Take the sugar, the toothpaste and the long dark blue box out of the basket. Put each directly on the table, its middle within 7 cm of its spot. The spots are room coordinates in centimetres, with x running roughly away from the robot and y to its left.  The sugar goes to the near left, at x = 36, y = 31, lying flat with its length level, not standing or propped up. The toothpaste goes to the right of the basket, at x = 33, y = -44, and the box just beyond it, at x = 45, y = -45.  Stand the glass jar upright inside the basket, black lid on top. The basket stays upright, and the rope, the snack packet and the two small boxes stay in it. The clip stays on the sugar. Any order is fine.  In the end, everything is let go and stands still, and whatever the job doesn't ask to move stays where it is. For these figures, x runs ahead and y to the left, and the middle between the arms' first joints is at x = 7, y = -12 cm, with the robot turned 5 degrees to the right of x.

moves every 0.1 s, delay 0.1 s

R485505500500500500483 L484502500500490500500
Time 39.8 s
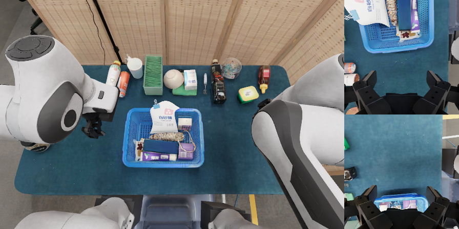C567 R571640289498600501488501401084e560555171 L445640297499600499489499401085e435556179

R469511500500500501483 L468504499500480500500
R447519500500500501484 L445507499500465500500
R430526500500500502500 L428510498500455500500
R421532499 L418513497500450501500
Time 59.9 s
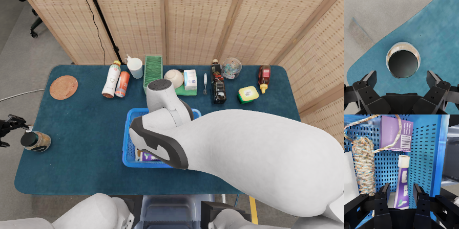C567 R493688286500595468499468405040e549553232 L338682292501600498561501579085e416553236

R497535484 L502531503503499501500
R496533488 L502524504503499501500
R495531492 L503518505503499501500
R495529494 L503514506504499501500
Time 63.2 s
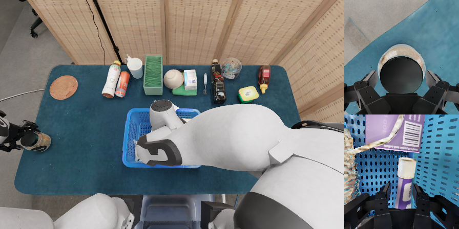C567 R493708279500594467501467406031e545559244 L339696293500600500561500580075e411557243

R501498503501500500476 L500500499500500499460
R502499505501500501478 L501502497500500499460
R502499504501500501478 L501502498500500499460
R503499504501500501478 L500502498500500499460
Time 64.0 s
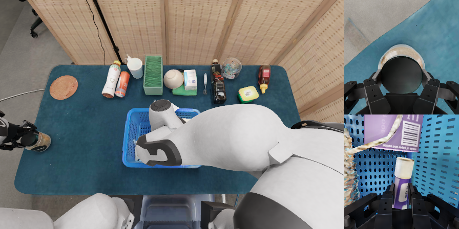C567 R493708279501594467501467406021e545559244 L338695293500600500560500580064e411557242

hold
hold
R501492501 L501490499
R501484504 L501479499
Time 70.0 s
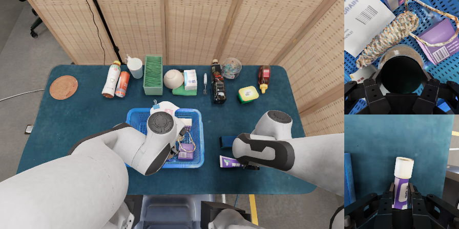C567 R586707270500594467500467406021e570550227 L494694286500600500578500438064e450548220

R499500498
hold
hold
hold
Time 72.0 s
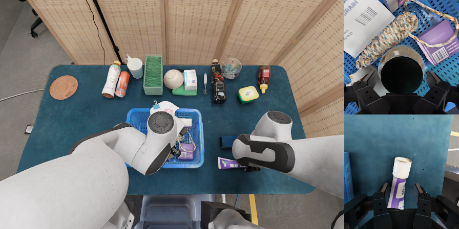C567 R586707269501595467501467405043e569550226 L495694286500600500578500438085e450548219

R499467512 L497454501
R499450519 L492447512503500493500
R498438523 L486445522505500485500
R496436524 L476460533508500475500
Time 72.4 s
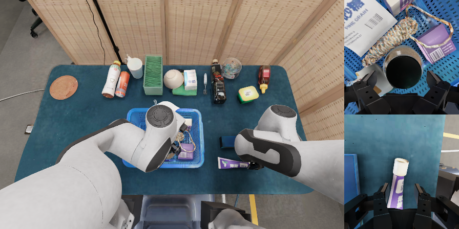C567 R587698272503594466501466406043e567549218 L494686289503600500579498439085e447548214

R493438523501501503500 L467477539509499469500
R492451519501500504500 L463493543510499466500
R491463515501500504500 L463502546511499465500
R491480510500500505500 L469505547511499467500
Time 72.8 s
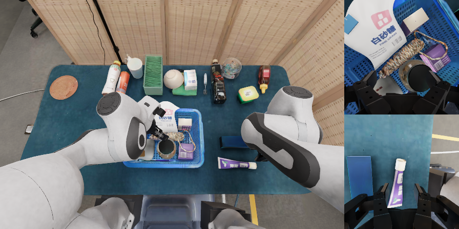C567 R588680278504594468499468405043e564547206 L485679301533594508576479439085e439548211

R491491506499499505500 L474505551511499468500e497501553
R491498504499499505500 L481503549510500472500e504502552
R492501504499499505500 L487501547509500476500
R492501504499499505500 L496498536506500484500
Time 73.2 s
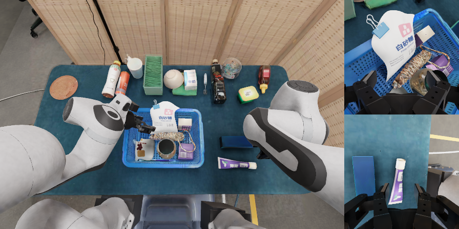C567 R588676279505595468499468405043e563547203 L475681311558580516569463438085e435548221

R492501504499499505500 L504495525504501490500
R494501504499499505500 L510492516504501493500
R496501504499500503500 L512489511504501494500
R499502503 L511489509504501494500
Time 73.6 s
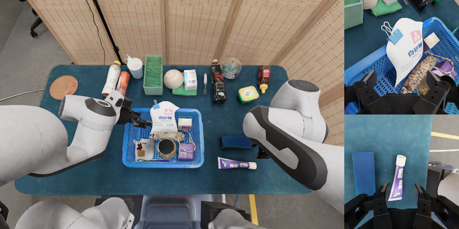C567 R586676279501595468501468405043e563547203 L472683316563576517567459437085e437548229

R500503502 L510489508504501495500
R501504501 L508490507503501496500
R501504501 L504493505502500497500
R501503501 L502496502
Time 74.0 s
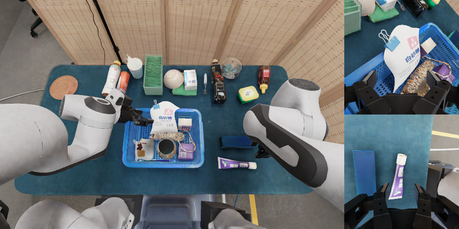C567 R586676280500595467501467405043e563547204 L474681318566573519564458436085e437548229

hold
hold
hold
hold
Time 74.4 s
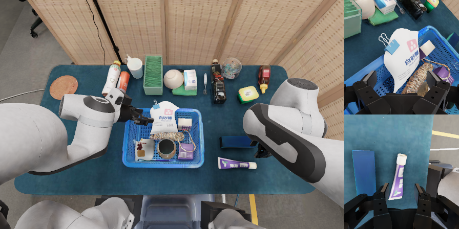C567 R586677280500594466501466406043e563547206 L474680319567572520564458436085e437548229

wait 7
L503510497
L506519496
L509527494500499501500
L510534494
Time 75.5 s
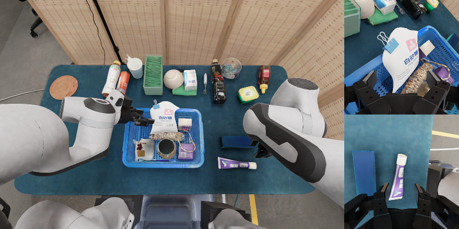C567 R586677280500594467501467406043e563547206 L475682318568571521564458436085e438549230

L511535495
L511534496499501503500
L511531499499501503500
L511528501500501503500
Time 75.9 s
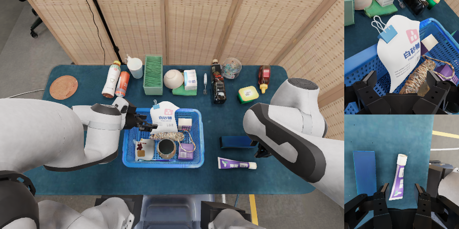C567 R586677280500594467501467406043e563547206 L478690315568570521565457437085e441550236

L510525503
L510524504
L509523504
L509522503
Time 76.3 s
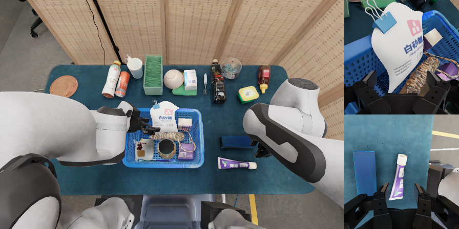C567 R586676280500594467501467406043e563547206 L481696313567571522565458437085e445552241

L509521503
L509519503
L509518502
L509517502
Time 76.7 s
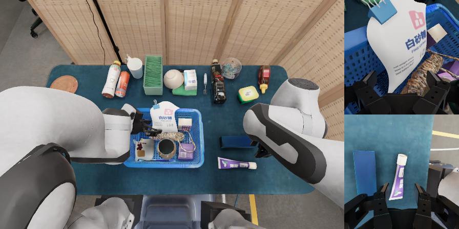C567 R586676280500594467501467406043e563547205 L482700313567571522565458437085e447553245

L508516502
L508515502
L507512503
L506510504
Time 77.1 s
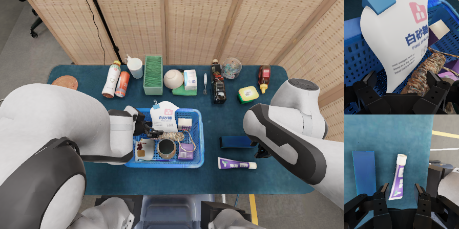C567 R586676280500594467501467406043e563547205 L484703312567571522565458437085e449555248

L505507504
L504506505
L504505504
L504505504
L503505504
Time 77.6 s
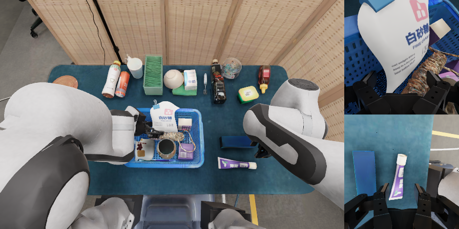C567 R586676280500594467501467406043e563547205 L484704312566572521565458437085e450555249

L501505503
L499504502
L497502501
L497500501
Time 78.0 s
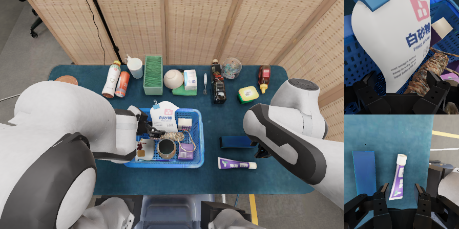C567 R586676280500594467501467406043e563547205 L486706313566572520565459436085e451556251

L498498500
L499497500
L500497500
L500497500
L500497500
L500497500
L500497500
L500497500
L498497499503509501460
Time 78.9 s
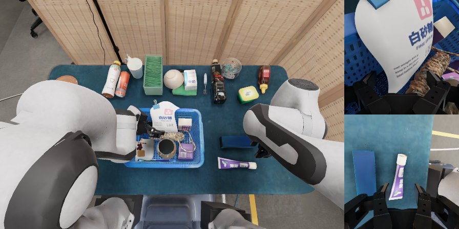C567 R586676280500594467501467406043e563547205 L485706313566572520565459436085e451556251

L496498498505518503460
L493496497509527506460
L490497496511531509460
L493496495512532508460
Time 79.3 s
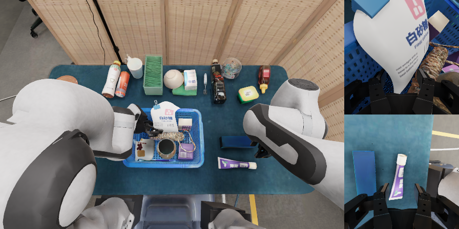C567 R586676280500594467501467406043e563547205 L484705313566573514555465424047e451556251

L495494496513531507460
L495491497510524505472
L496488495506519503475
L494478493500515501477
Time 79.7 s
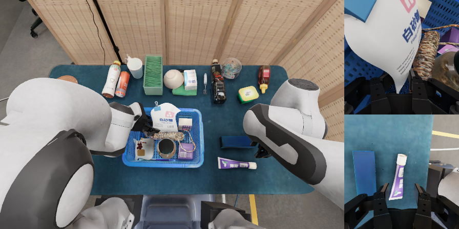C567 R586676280500594467501467406043e563547205 L482704312564576505534477409023e450556250

L493469492495512499478
L491450492492508498478
L489434494491505497490
L487420494490502494490
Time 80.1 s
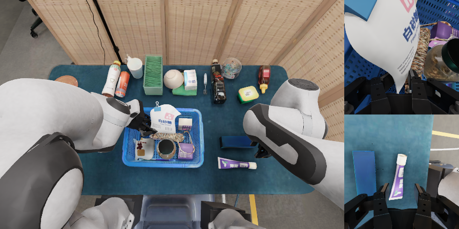C567 R586676280500594467501467406043e563547205 L480700310563577495523475406021e448554248

L484412492489499491490
L480418490490497490490
L477428489491497491490
L479447489492498495490
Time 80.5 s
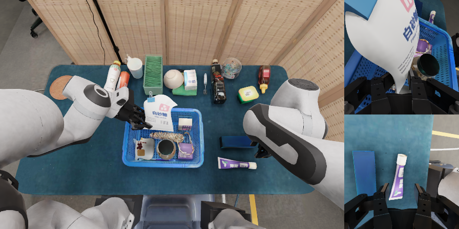C567 R586676280500594467501467406043e563547205 L476677309570570486519462409021e437549233

L482462489493499498490
L488477492495500501490
L493487495496500502490
L496492496497500502490
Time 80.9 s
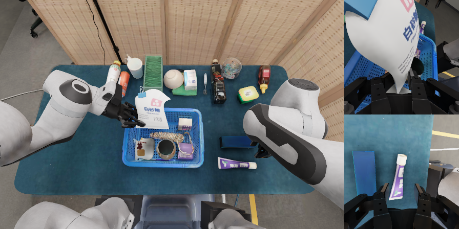C567 R586676280500594467501467406043e563547205 L471667306574566484519458411021e432548225

L496493497498501502490
L496493497498501502490
L496493497498501502490
L497493498
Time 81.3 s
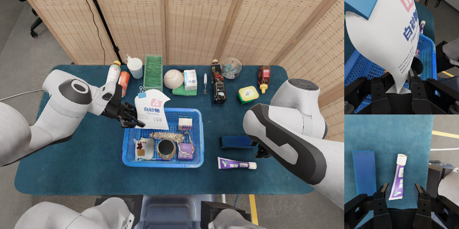C567 R586676280500594467501467406043e563547205 L471667306573566483519457412021e432548225

L498493500
L499494500
L501497500
hold
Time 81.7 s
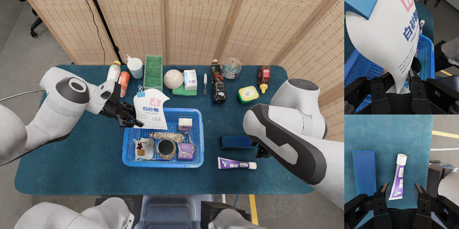C567 R586676280500594467501467406043e563547205 L470665306572567482519456412021e432548223

hold
L500502499
L500502499
L499502499
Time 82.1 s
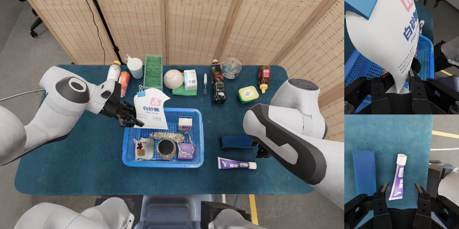C567 R586676280500594467501467406043e563547205 L471665306572567482519456412021e432548223

L499502499
L499502499
L500502499
L500502500
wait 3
L485502493497496501490
L470502485494493501490
L448501473489487501490
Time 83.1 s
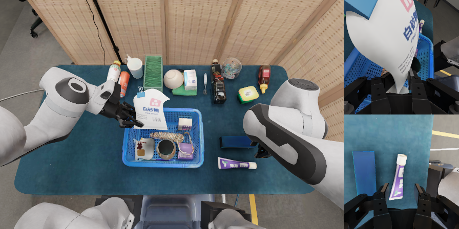C567 R586676280500594467501467406043e563547205 L469665305572567482520455413021e431548222

L433498464486484501490
L426494458485481500490
L425491456485480500490
L428491456485479500490
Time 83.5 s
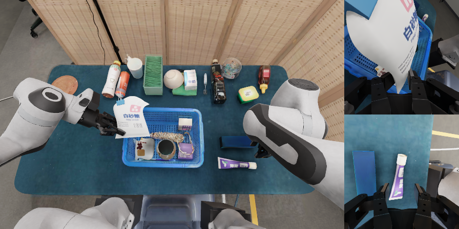C567 R586676280500594467501467406043e563547205 L449668295572567482534443425021e428548218

L430492457485480500490
L431494459485480501490
L431496460484480501490
L429501462483479502490
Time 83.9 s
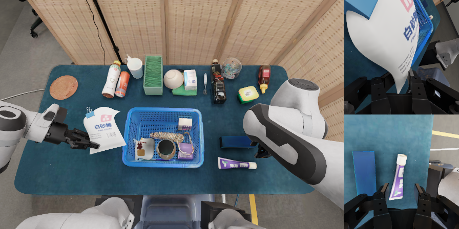C567 R586676280500594467501467406043e563547205 L428667283574566486547434441020e426548211

L427507464481478502490
L429523467480478502490
L431538468479480501490
L444556474479483501490
